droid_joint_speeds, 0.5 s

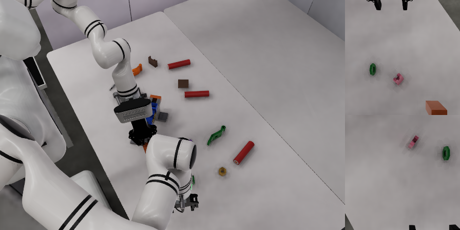R joints 27 68 -125 -102 -116 -77 -201, 273 -320 100, 5 -3 -100, 90 -43 6, 50. L joints -73 -104 151 72 100 46 -140, 285 -90 87, 1 -42 -91, -92 35 -17, 11. Camera 115 -540 935, 29 50 -82, 86 -51 0

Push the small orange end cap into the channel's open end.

[-0.13, -0.02, 0.25, -0.21, 0.10, 0.13, 0.31, 0.20, 0.21, 0.44, -0.01, 0.47, 0.23, -0.28, 0.19, 1.00]
